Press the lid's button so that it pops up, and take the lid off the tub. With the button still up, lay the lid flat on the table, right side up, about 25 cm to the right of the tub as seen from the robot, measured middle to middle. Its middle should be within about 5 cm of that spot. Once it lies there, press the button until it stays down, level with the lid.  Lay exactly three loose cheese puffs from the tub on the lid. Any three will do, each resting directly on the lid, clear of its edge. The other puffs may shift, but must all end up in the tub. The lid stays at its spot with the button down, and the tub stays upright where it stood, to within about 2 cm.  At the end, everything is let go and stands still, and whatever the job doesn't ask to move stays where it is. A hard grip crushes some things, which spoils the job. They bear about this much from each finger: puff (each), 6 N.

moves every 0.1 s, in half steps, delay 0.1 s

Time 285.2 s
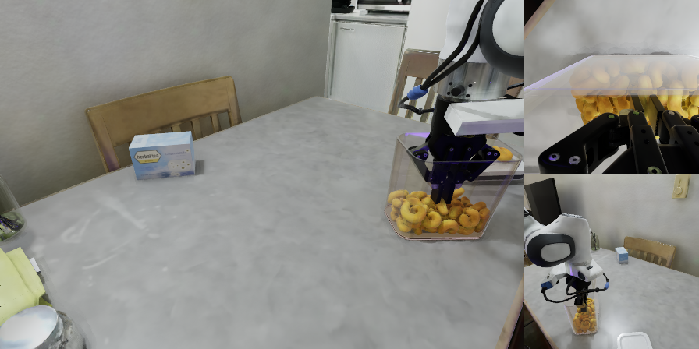C531 R572578359503600494400503504013e616428296

R502380494
R502374494
R500374492
R498374492494500502500
R496374490494500504500
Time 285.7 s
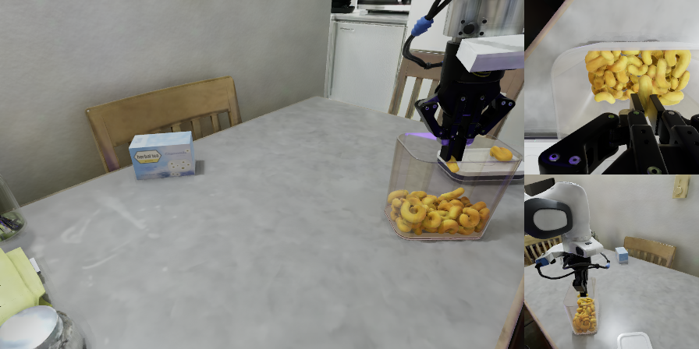C531 R572559361504600496400505504013e622422286

R496408488494500504500
R497442484492498504500
R497472480492498504500
R497490480492498504500
R497494482492498504500
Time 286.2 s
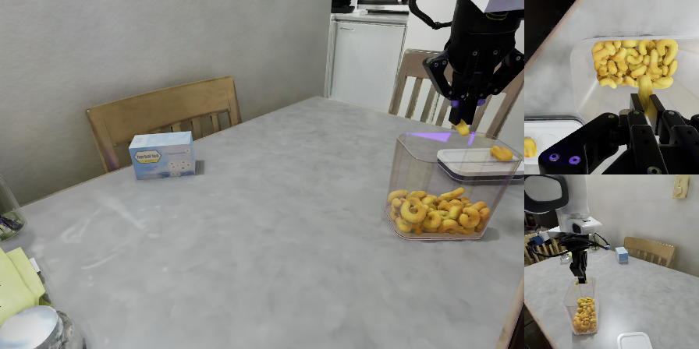C531 R572546362505600497400505505013e625420278

R497494482492498504500
R497494484492498504500
R498492490
R500492496
R502492500
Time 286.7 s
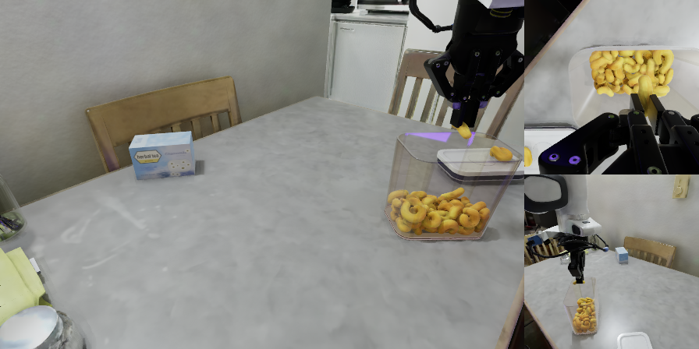C531 R571546360503600493400503504013e625420278

R502494502
hold
hold
hold
hold
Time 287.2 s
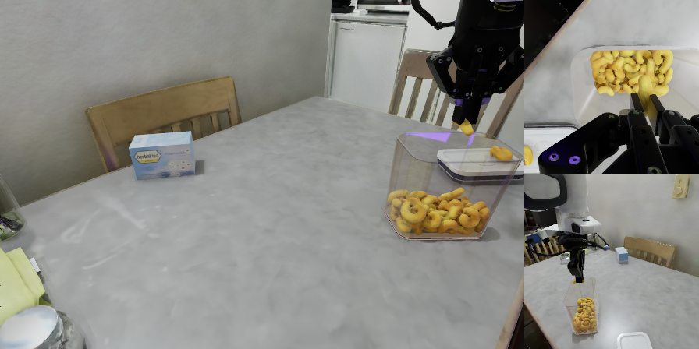C531 R572545360502600493400503504013e626420278

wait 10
R517502523
R533502547
R550502568
R561504582
R563506586
R561510586
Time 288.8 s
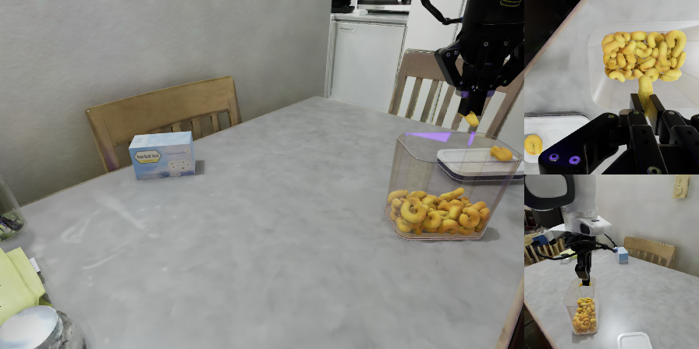C531 R579544368501600493400502505013e626420281

R559514586
R557516584
R555530582
R555542580
R552550576
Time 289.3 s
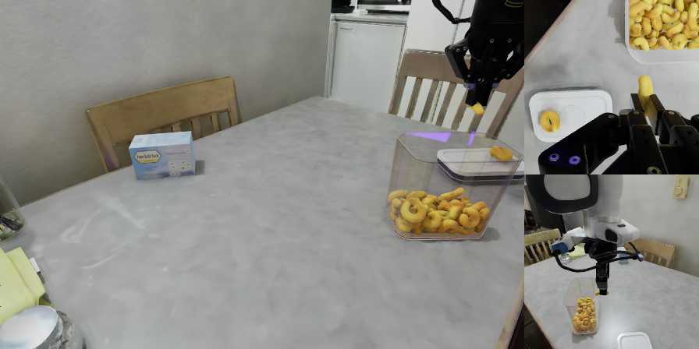C531 R589546382501600492400501506013e626423289

R546564573
R540576571504496496500
R536582569504496498500
R534590565504496498500
R534592563504496498500
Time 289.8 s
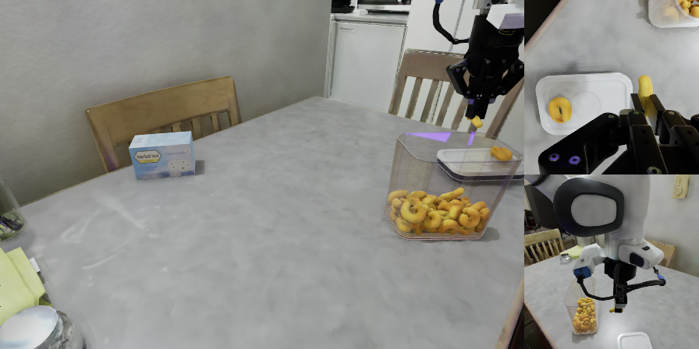C531 R598557392501600491400502505013e624428300

R532588561504496498500
R522564549
R515556542
R511550536506498498500
R509546532506498500500
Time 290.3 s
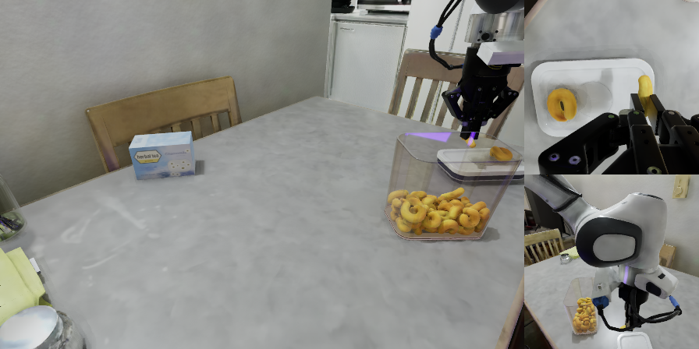C531 R603570399502600490400502505013e623435311

R511544530506498500500
R509540524
R507534520
R503530518
R503526516
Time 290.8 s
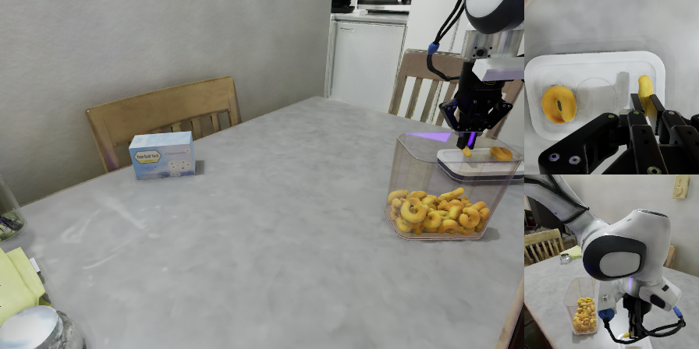C531 R604577401502600491400503505013e623439315

R501526516
R502526514
R502522514
R502516512
R500512512
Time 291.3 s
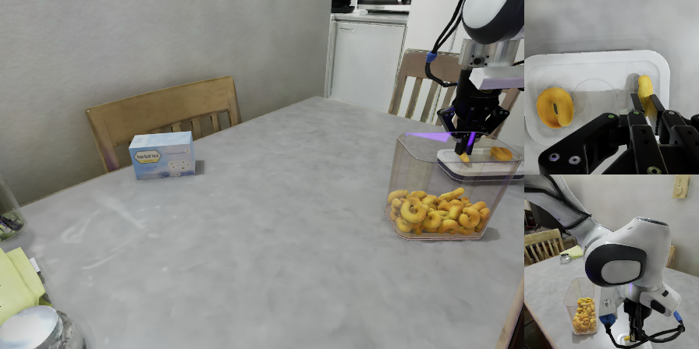C531 R604580401502600491400503505013e622441317

R500508512
R500506512
R500506512
R500506510
R500506506
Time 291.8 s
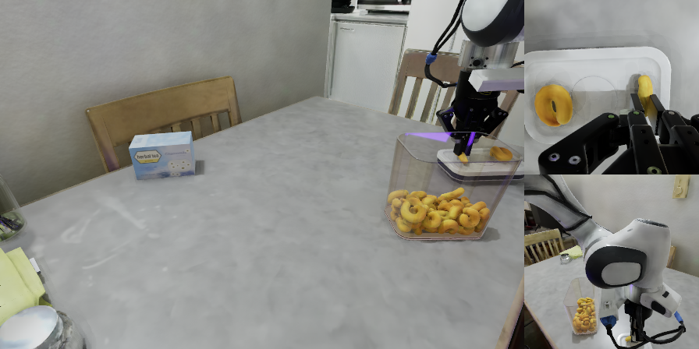C531 R604581402502600492400502504013e622441317

R500504504
hold
hold
hold
hold
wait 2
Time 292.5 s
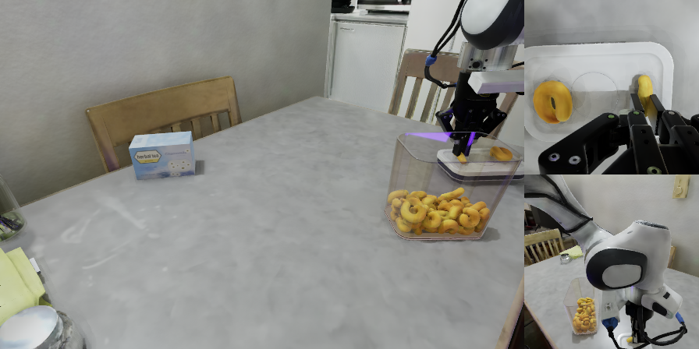C531 R605581403502600493400502504013e622442318

hold
hold
hold
R502498498500500500505
R500498498500500500505
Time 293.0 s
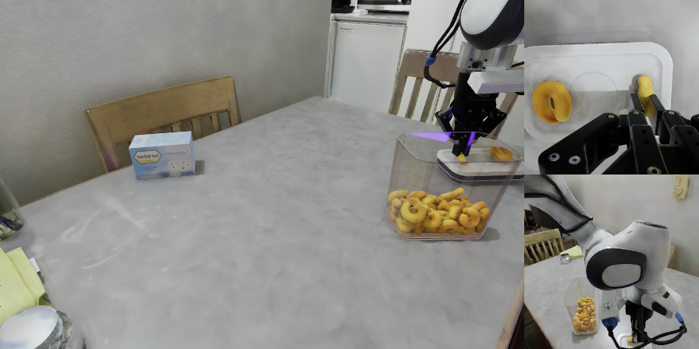C531 R604581403502600493400502504014e622442318

hold
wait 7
R500472496496498502500
R500446496494494504500
R487412480492490508500
R477384467490488510500
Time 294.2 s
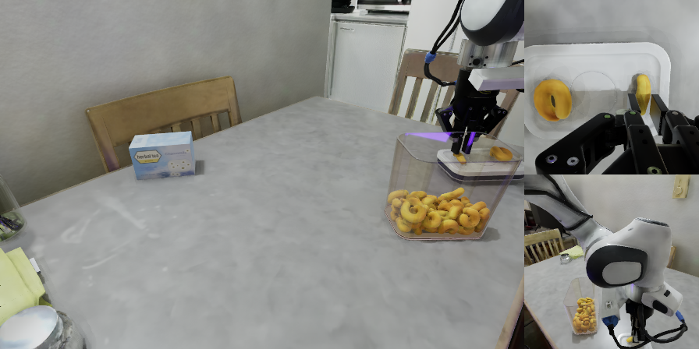C531 R604579403502600492400502502018e622440316

R464372447488486512500
R458370431486484514500
R451382415486484514500
R451396403486484514500
R451422399486484512500
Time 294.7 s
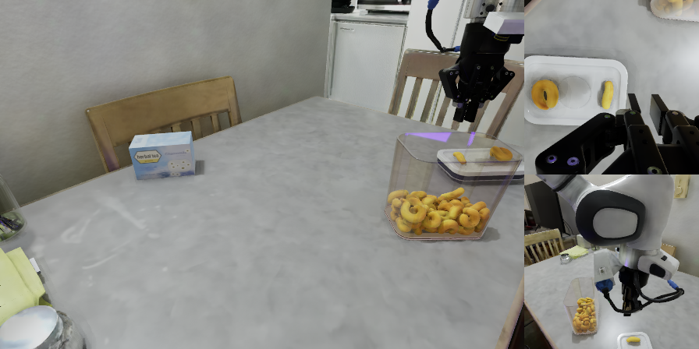C531 R595558396495599486400494494018e624432306

R453444401488486512500
R459460409490488510500
R459476411490488508500
R459486413490488508500
R459492417492490506500
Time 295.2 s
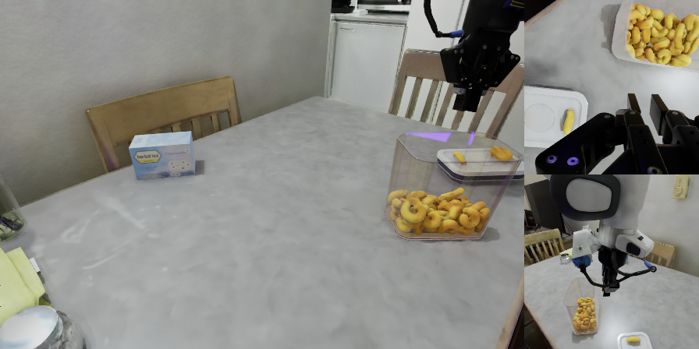C531 R585549381489597479402485486018e625426296

R472494437494492504500
R478494445494494504500
R483492453496494504500
R485492456496496504500
R487492458496496502500
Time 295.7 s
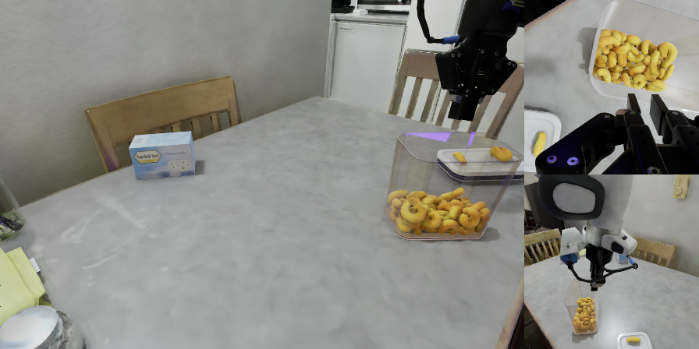C531 R578549371486596475404481482018e625424292

R489492464
R491492468498496502500
R493492470
R493492472498498502500
R493492472
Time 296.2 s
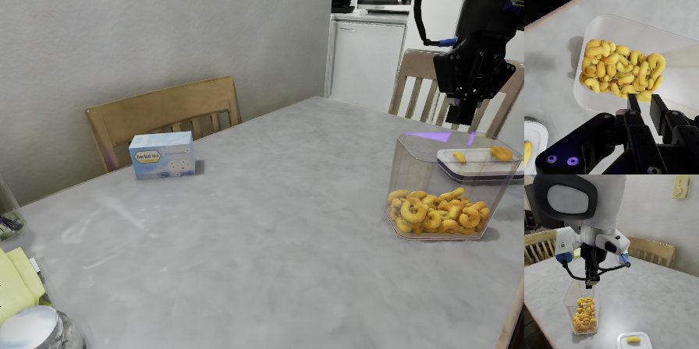C531 R574548367485595473404479480018e625423290

R495494476498498502500
R499494480
R502494486
R506494490
R506494490
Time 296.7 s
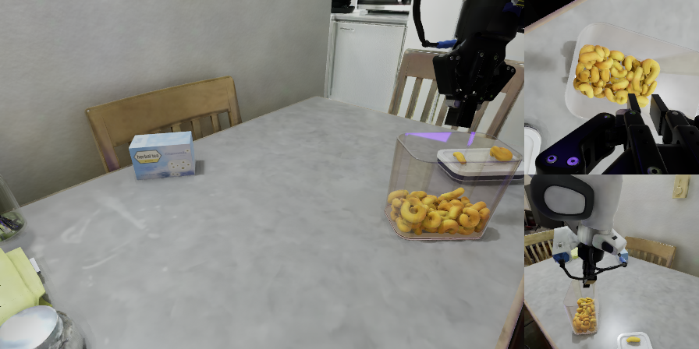C531 R573548365484595472405478479018e625423289

R506494490
R504494492
R504494494
R502496496
hold
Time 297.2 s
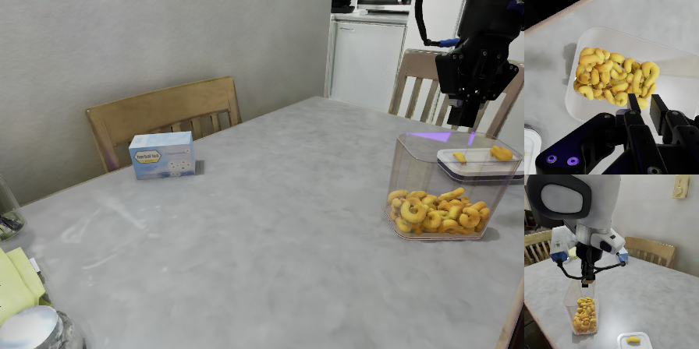C531 R573548363485595472405478479018e625423288

hold
hold
hold
hold
hold
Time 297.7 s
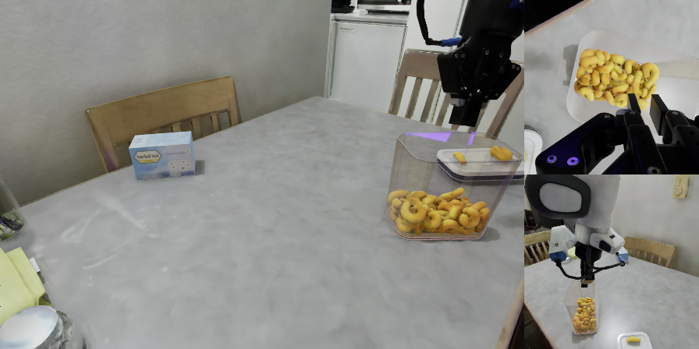C531 R574547363484595472405478479018e625422288

hold
R496524496
R494546490
R490572484
R486590484
R482602485
R481604483
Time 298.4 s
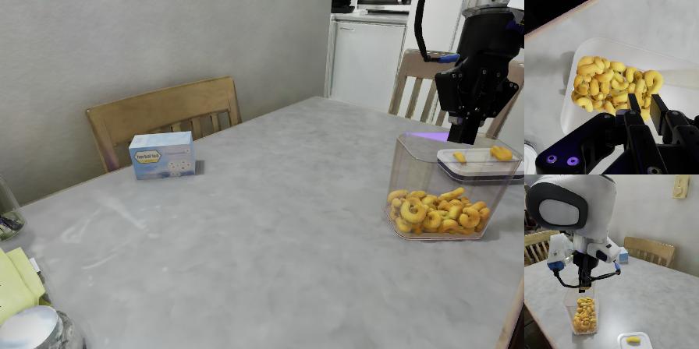C531 R573555360485594471405478480018e624423290

R482598485
R482586487
R482572493
R486550498
R486542500
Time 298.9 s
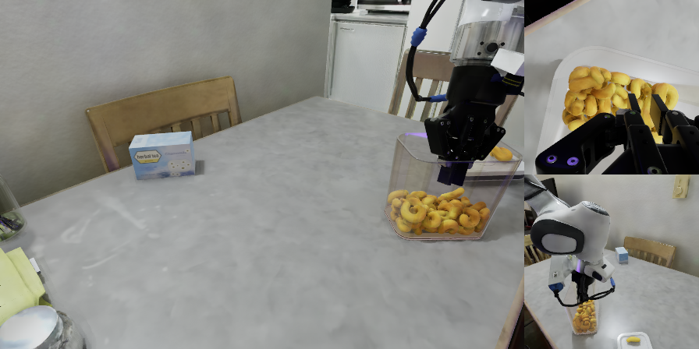C531 R571570355485594470404478480018e621427297

R488538502
R488536500
R488536500
R488534500
R490534500
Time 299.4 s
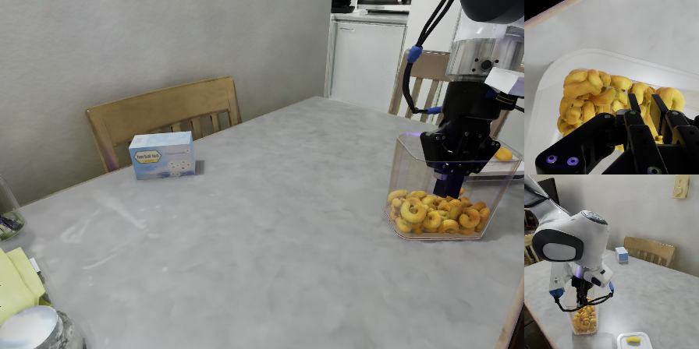C531 R570574354485594470404478480018e620429300

R490534500
R490532500
R490526502
R492520504
R492516506
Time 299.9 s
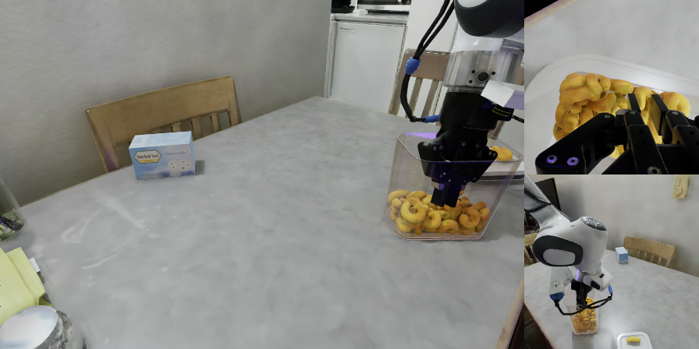C531 R570578353485594470404478480018e619430301

R492512506
R492512506
R492512506
R494512504
R498510504
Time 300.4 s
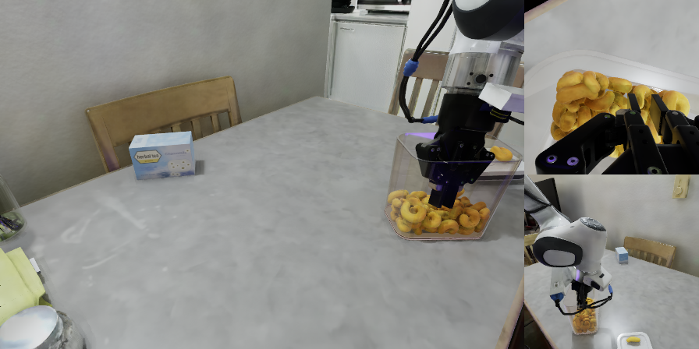C531 R569579353484595471405478480018e619430302

R502506504
R504502504
R502498504
hold
hold
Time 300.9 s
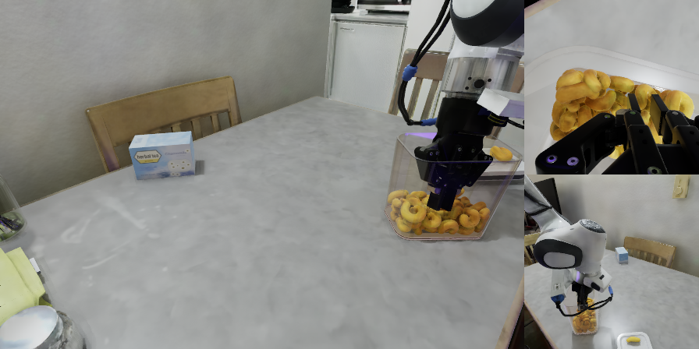C531 R569580354485595472405478479018e618431302

R498496500
R498496500
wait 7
R500502498498500500493
R500504498498500500493
R498506498498500500495
R498510498
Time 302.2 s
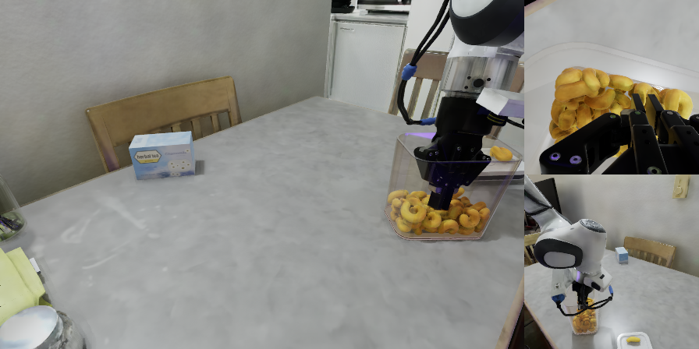C531 R569580354484595472405478479011e618431302

R498514498
R496516496
R496520496
R496524494
R496526496
R496528496
R496526498
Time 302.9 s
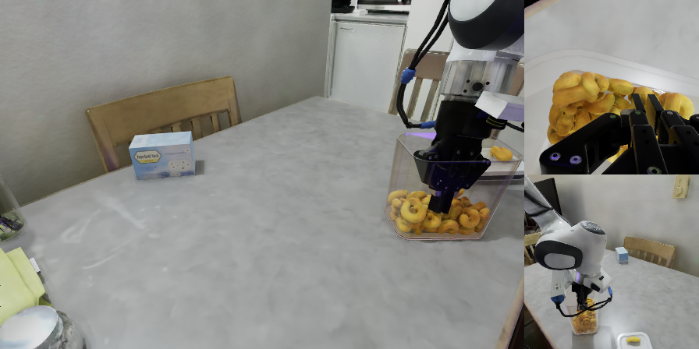C531 R569581353485595471405478479011e617431303

R496526498
R496522498
R496518500
R496516500
R496514500
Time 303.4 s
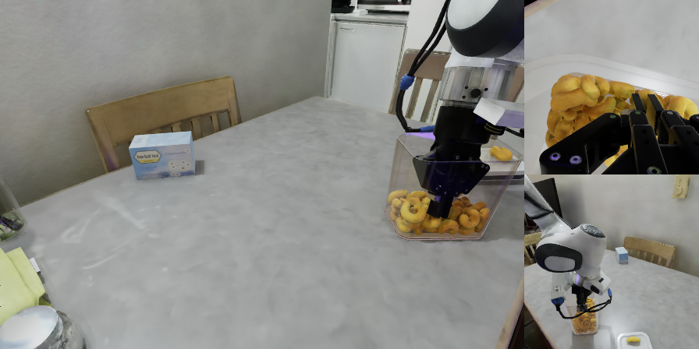C531 R569583353485595471405478480011e617432304

R496514500
R496514500
R496514500
R496512498
R496512498
R496512498
R496512498
R496512498
R496512498502496500500
R496512500502490502500
R496514498502488502500
R496514498502488502500
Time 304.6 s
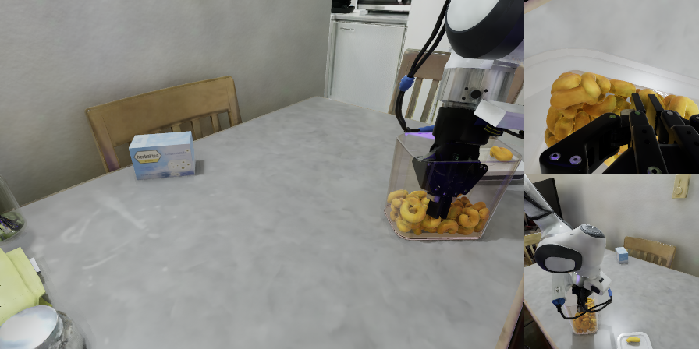C531 R568583353485595472405478477011e617432304

R498514498502492502500
R498514498500494502500
R498514498
R498514498
R498514498
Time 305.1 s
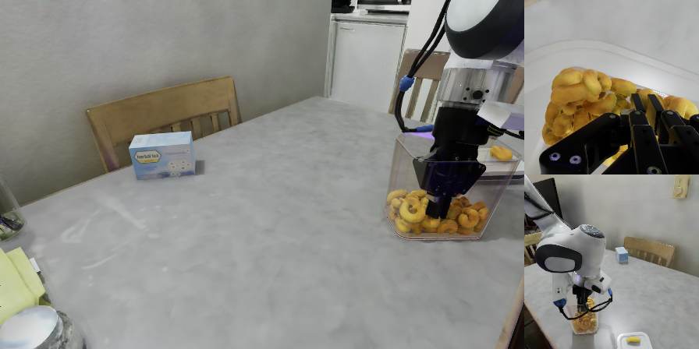C531 R568583353485595472407477473011e617432304

R498514498
R498514498
R498514498
R500504500
R500496502
R500488506
R502480508
R506458512500504498500
R512438516498508496500
R519416517496512494500
R525402517496514494500
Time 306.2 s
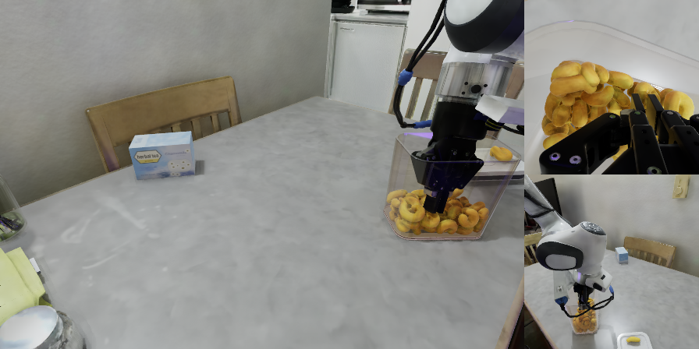C531 R567581355484595473406476474011e617431303

R531386523496510494500
R535376525498506494500
R537370529498504494500
R541368529498502492500
R543368529498502490500
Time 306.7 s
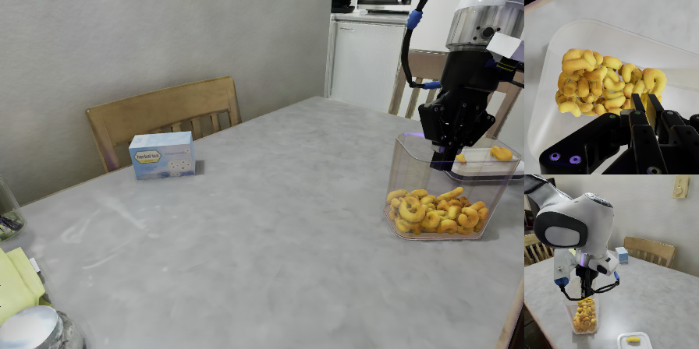C531 R569563360481594473406475478011e622426295

R543370531498502490500
R539406521498502490500
R534442509498502490500
R530474499498502490500
R528490495498502488500
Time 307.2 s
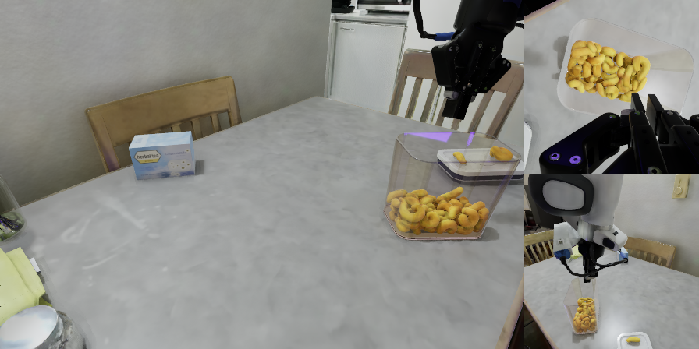C531 R571545365480594473406474478011e625423288

R528492495498502488500
R528492495498502488500
R522490497498502492500
R516490499
R508490500
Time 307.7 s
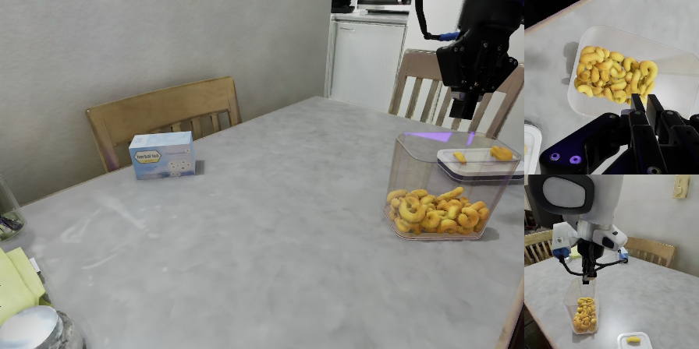C531 R574545365484595472405478479011e625422288

R502492500
hold
hold
hold
R498504498
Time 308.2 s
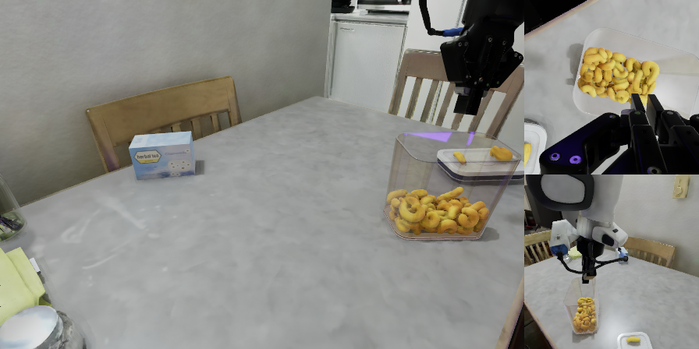C531 R575544365485595472405478479011e626422287

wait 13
R492508496512498488507
R486512490521494475507
R477518483531492465505
R471516475537490461500
R473514473539490459500
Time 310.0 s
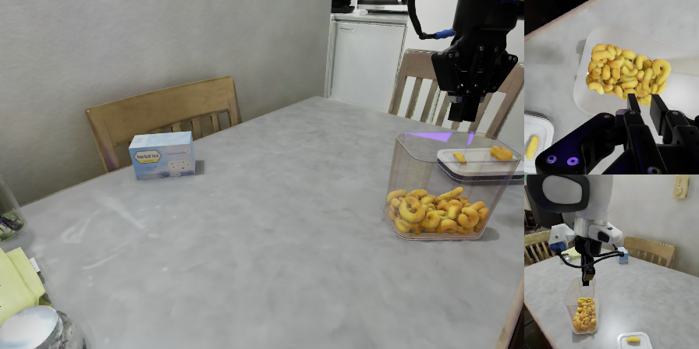C531 R573547364497598479404492475018e624422286

R481510475539490459500
R493530482531492469500
R504552488521496481500
R516576495514498492500
R522592503506500496500
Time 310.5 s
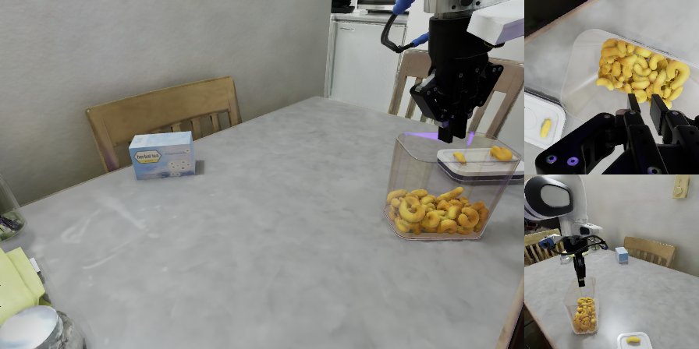C531 R570553360519598499406518470018e621422285

R518580505
R516578507
R514572510
R514568508
R510548508
